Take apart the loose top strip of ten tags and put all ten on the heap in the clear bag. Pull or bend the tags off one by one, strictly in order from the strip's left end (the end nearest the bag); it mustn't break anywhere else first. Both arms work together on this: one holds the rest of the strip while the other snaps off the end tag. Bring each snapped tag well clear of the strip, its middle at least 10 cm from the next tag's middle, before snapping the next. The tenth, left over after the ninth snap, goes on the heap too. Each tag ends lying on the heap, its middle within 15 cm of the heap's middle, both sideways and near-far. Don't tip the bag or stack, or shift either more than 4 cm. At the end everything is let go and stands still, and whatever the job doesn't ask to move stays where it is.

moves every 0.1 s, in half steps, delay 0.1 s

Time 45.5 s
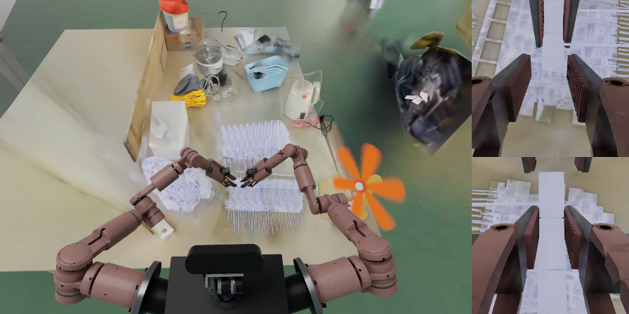C555 R509793411441581495493501600019e580732355 L501789411558581505508500400030e413722355

L506508500
L504512501
L502508499500500500479
L500502500500500500479
L500500500500500500486
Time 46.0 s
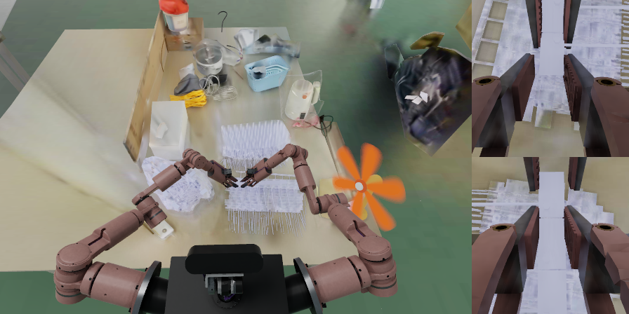C555 R509793411441581495493501600019e580732355 L502791411558581504508499400018e415721355

L500498500500500500492
L500500500500500500492
L500500500500500500492
R500500500500500500514
R500500500500500500514
R500500500500500500511
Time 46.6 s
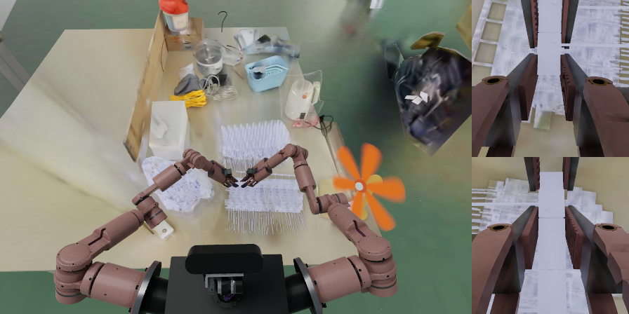C555 R509793411441581495493501600029e580732355 L502791411558581504508499400018e415721355

hold
hold
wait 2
R504500501 L496512499
R507500502 L492522501
R505500502 L494516500
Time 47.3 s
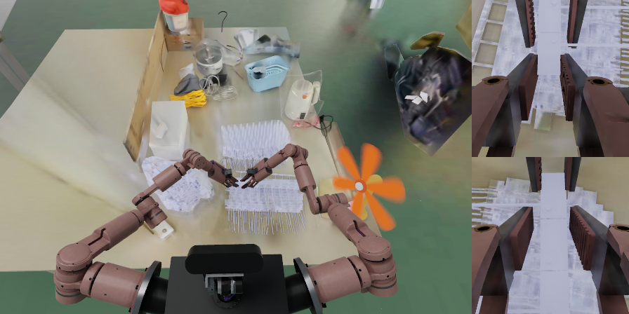C555 R510793411442581495493501600030e581732355 L502792411559581504507500400018e415722355

R504498501 L491516499
R506498500 L487522498
L491516499
R502502499 L485506499499500498490
R503502501 L476502498501500496490
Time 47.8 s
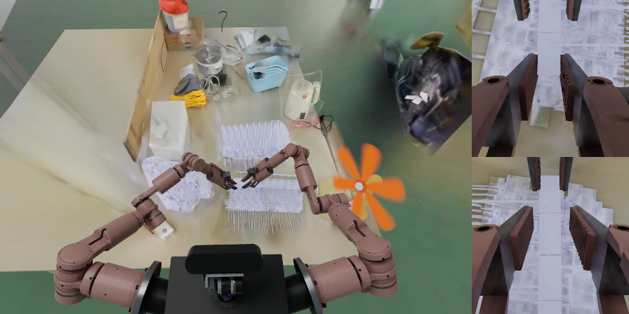C555 R511793411441581495492501600030e581732355 L500795411559580504507500400018e412725354

R503500501 L480504499
R503508501 L480506497499500498490
R504514499 L478502497499500496490
R502512499 L478504499
R496514499 L485504499501500497490
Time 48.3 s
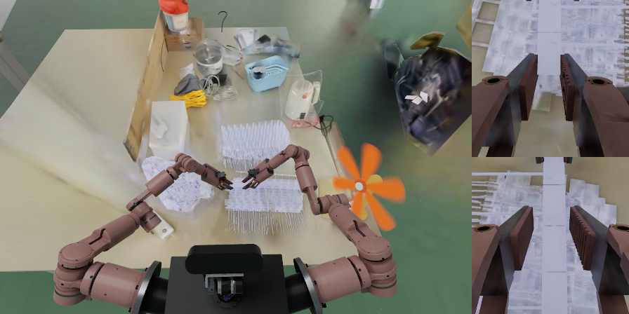C555 R511795411442581495493501600030e581733354 L494796410561579504507499400018e406730353

R491514499 L487504500501500496490
R493510498 L491504499
R494508500
R492508501
R493506498
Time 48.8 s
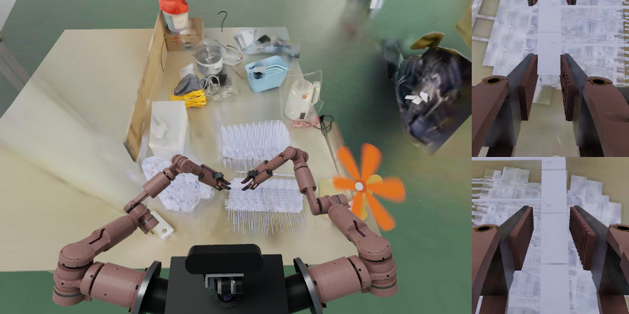C555 R510798411441581495493501600030e581733354 L493797410563577504507500400018e404732353

R497502499500500500479
R500500500500500500479
R500500500500500500485
R500500500500500500491
R500500500500500500491
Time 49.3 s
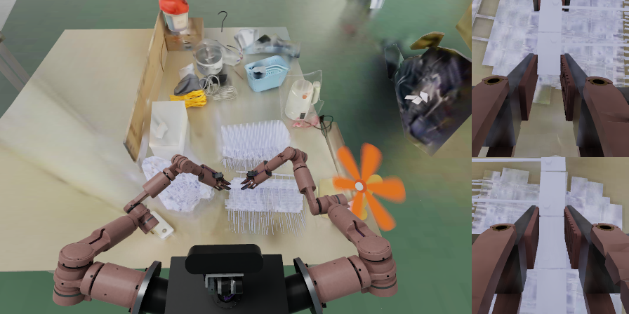C555 R510798411441581495493501600019e580733354 L493797410563578504507500400018e403732353

R500500500500500500491
R500490500 L494488500
R500478500 L487478498
R501476502 L481476501
R501476502 L477476500
R501486502 L485486499
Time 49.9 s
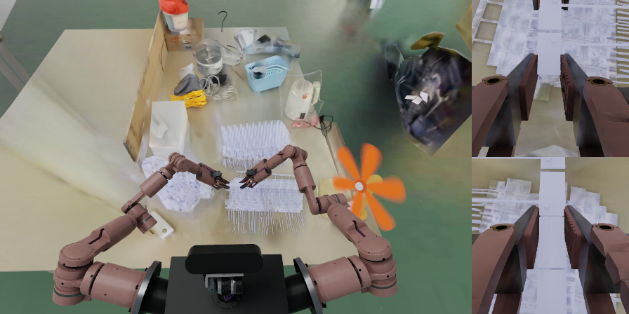C555 R509793411441580495492501600019e580732354 L489792410563577504507499400018e401733353

L496498501
hold
hold
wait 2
L481500505500498500490e487506498
L425500517496492501490e454512498
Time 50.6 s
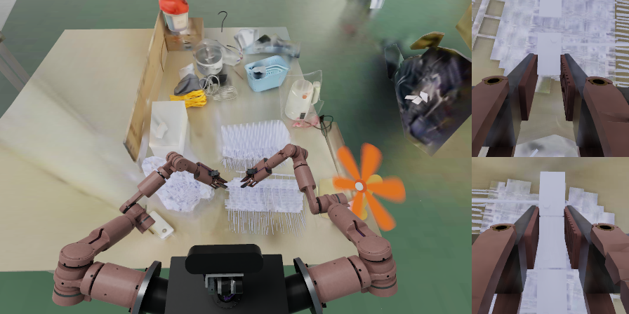C555 R509793411441581495493501600019e580732355 L487791410563577504508499400018e395734352

L358498531493484505490e417514494
L306492535495478508490e389514487
L277484526496478512490e373508478
L270476512497480516490e375498471
L290468502502482516490e386490469
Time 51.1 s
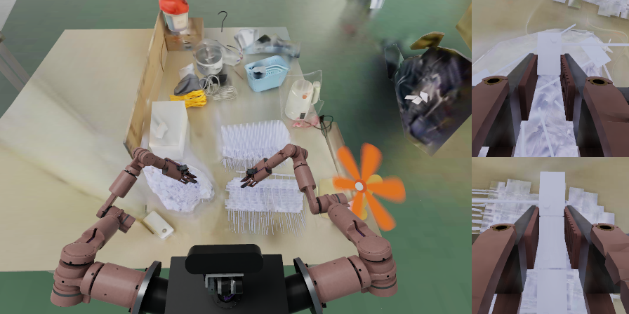C555 R509793411441581495493501600019e580732355 L437788416555583511525496403018e373735349

L334468495504486516490e410488469
L398480490502492510490e446490481
L460492495e480496492
L494498500
hold
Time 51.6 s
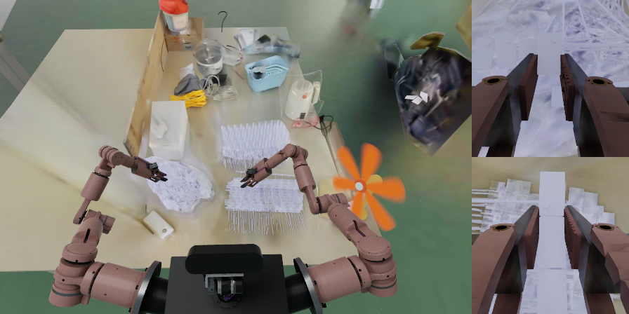C555 R509793411441581495493501600019e580732355 L413783415547587516532500405018e358734344

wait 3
L500508500
L500514500
L499514498
L499510498
L500504500500500500514
L500500500500500500514
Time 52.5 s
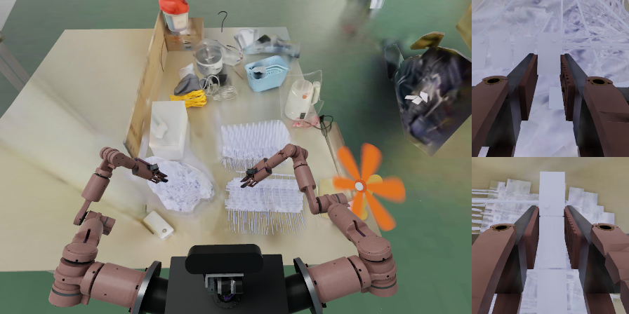C555 R509793411441581495493501600019e580732355 L413785415547587515531500405024e358734344

L500500500500500500511
hold
hold
hold
hold
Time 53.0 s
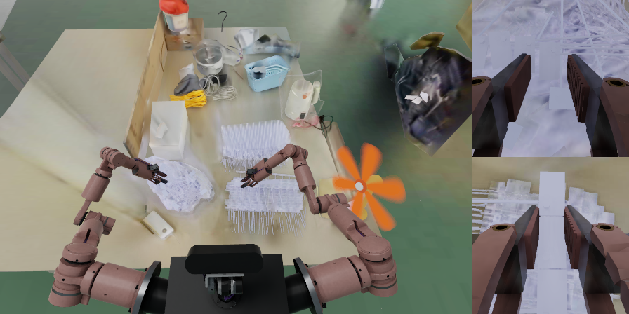C555 R509793411441581495493501600019e580732355 L413785415547587515531500405030e358734344

L506476498
L511452496
L509466501
L505490502
hold
hold
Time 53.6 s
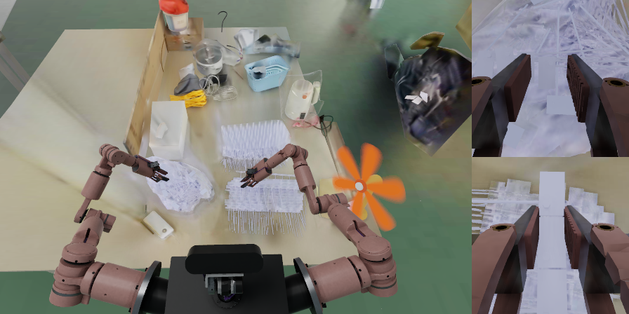C555 R509793411441581495493501600019e580732355 L416779415548586516531500405030e361733347

L518504504e510502505
L571514512497502492500e538504518
L637522520496508484500e577504529
L692526517496512482500e610500539
L729524503496516484500e633488538
L743516488500520489500e644476532
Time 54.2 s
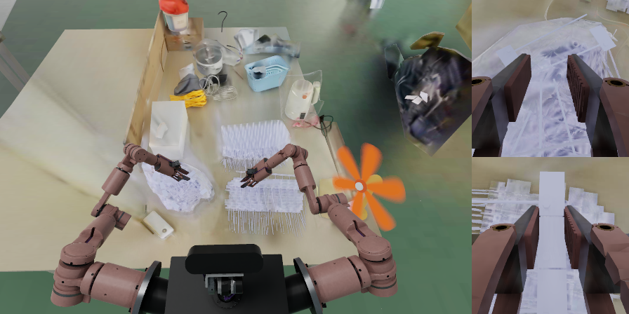C555 R509793411441581495493501600019e580732355 L453786418558581509524493403030e380732352

L733506472506522493500e644466520
L703498462509522497500e629462508
L654496461509518501500e601464501
L592494473507512502500e561474499
L534496489e523490498
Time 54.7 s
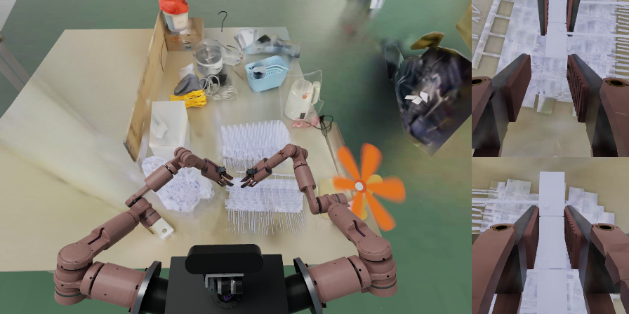C555 R509793411441581495493501600019e580732355 L500787410561579504507499400030e408725356

L506498498
hold
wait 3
L507510502
L514520503
L511514500
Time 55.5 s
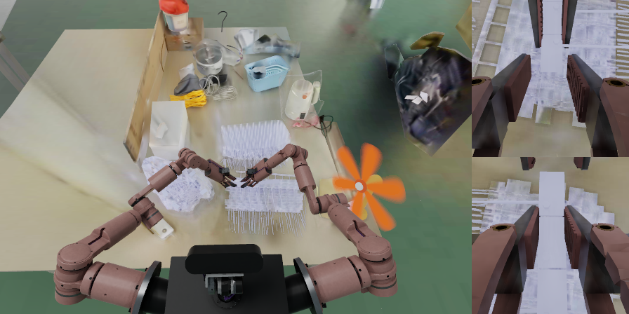C555 R509793411441581495493501600019e580732355 L501789412560580505508500400030e411724355

L508508499
L504512501
L502508499500500500479
L500502500500500500479
L500500500500500500486
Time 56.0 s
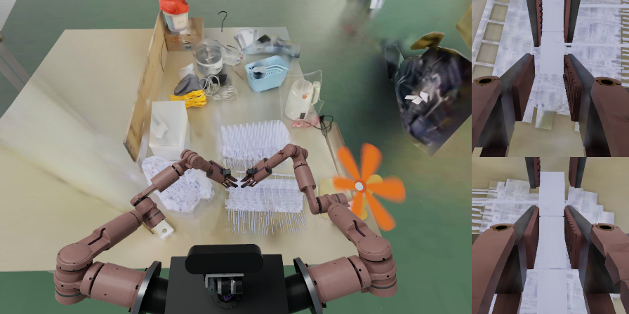C555 R509793411441581495493501600019e580732355 L502791411561579504507500400018e413723355

L500500500500500500492
L502500499500500500492
L502500499500500500491
R500500500500500500514
R500500500500500500514
R500500500500500500511
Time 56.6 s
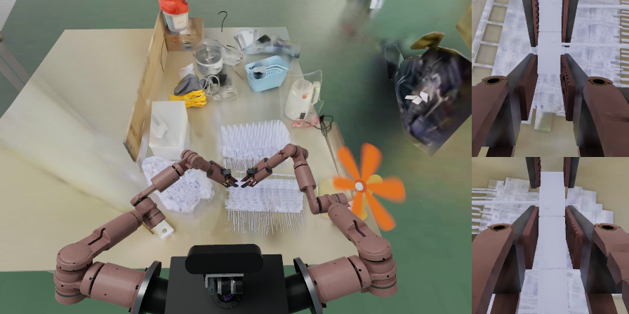C555 R509793411441581495493501600029e580732355 L502791411561579504507500400018e413723355

hold
hold
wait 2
R504500499 L496510499
R506500500 L492522501
R505500502 L494520500
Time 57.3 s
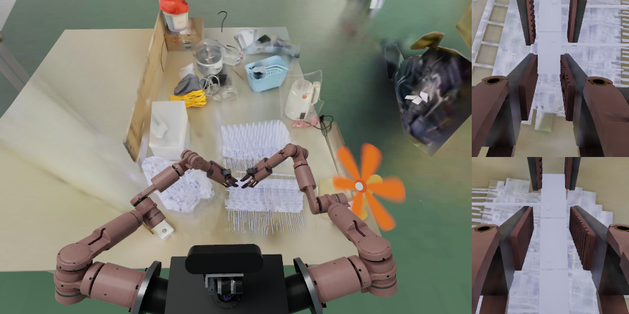C555 R510793411441581495493501600030e581732355 L502793411561579504507500400018e413724355

R504500501 L491518499
R504500501 L487522498
R504498501 L489518498
R504500501 L484508497
R504502501 L476502498
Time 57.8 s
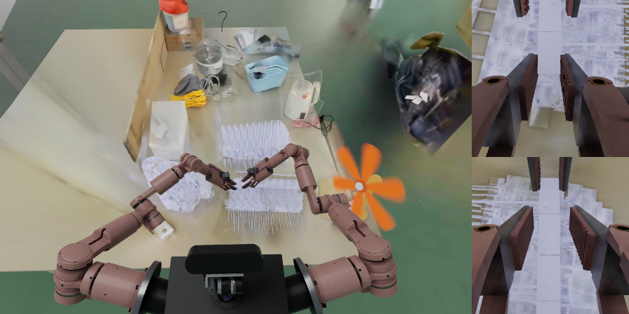C555 R511793411441581495493501600030e581732355 L500796410561579504507500400018e411727354

L481502501
R502508499 L483502500
R503514501 L478500497
R503512501 L480502499
R496512499 L487502500
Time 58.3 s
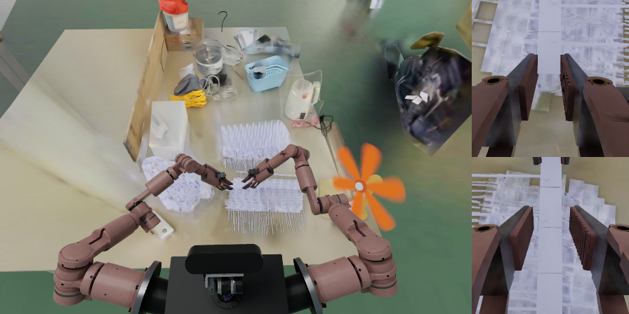C555 R511795411441581495493501600030e581733354 L494797410561579504507500400018e406730353

R491514499 L489500500
R493510498 L491500499
R493508498
R491510499
R494506500
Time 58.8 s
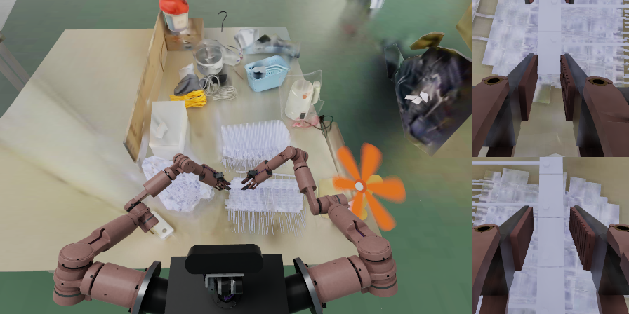C555 R510798411441581495493501600030e581733354 L493797410561579504507500400018e405731353

R498502501500500500479
R500500500500500500479
R500500500500500500486
R500500500500500500492
R500500500500500500491
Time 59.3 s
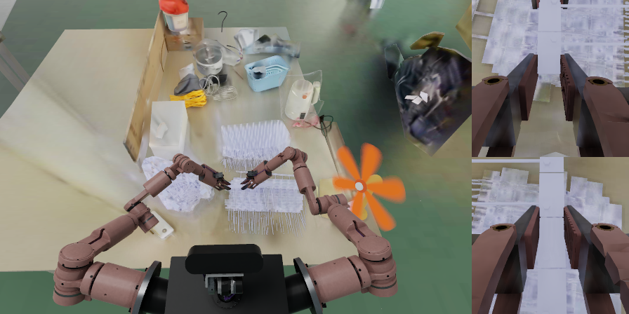C555 R510798411441581495493501600018e580733354 L493797410561579504507500400018e404731353

R500500500500500500491
R500490500 L494490500
R500480500 L487478498
R500476500 L480476499
R500476500 L477476500
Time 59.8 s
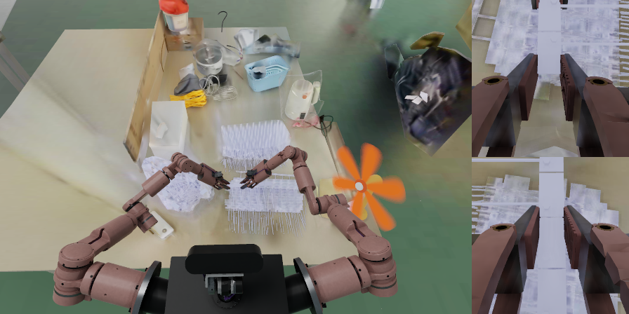C555 R508794411441580495492501600018e580732354 L491793409562579504507500400018e402731353

R501486502 L485488501
R500496500 L496498499
hold
hold
hold
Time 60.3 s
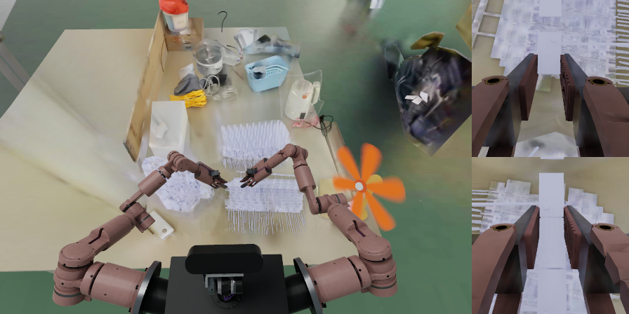C555 R509793411441580495493501600018e580732355 L488791410561579504507500400018e397731354

hold
L469502515499496503490e486498503
L395508549496488508490e451490512
L309504583497480514490e411478518
L253488595497474516490e386466514
L247468582498472513490e383460507
L283458558500476511490e400462500
